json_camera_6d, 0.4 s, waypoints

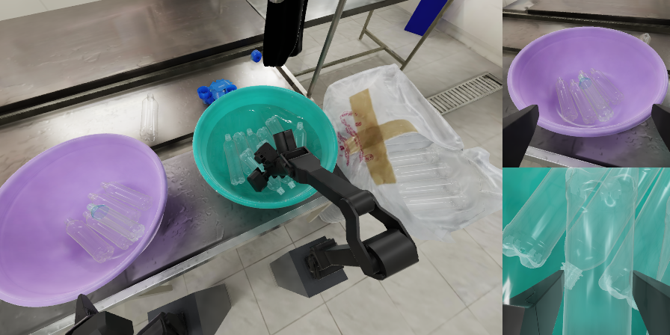R 32 4 729, -50 5 86, 66 -63 42, 49. L -276 218 271, -57 -40 71, 77 -55 31, 86. Camera 716, 0 -48 -88
{"right": {"position": [0.032, 0.004, 0.729], "rotation": [-0.563, -0.778, -0.280, 0.656, -0.626, 0.421], "gripper": 0.049}, "left": {"position": [-0.276, 0.218, 0.271], "rotation": [-0.270, -0.729, -0.629, 0.773, -0.553, 0.309], "gripper": 0.086}}

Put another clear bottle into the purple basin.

{"right": {"position": [0.032, -0.001, 0.698], "rotation": [-0.567, -0.777, -0.275, 0.654, -0.627, 0.423], "gripper": 0.034}, "left": {"position": [-0.275, 0.218, 0.271], "rotation": [-0.269, -0.730, -0.629, 0.774, -0.552, 0.310], "gripper": 0.086}}
